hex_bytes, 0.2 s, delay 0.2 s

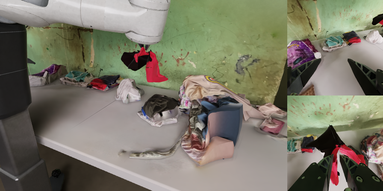R 3 140 919, 7 87 48, 88 18 -44, 17. L -663 244 1082, 59 58 56, 68 2 -73, 80. Camera 442, 0 39 92, 100 0 0

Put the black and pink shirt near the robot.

6D067877B8457F77A9FFF800800800800800800000
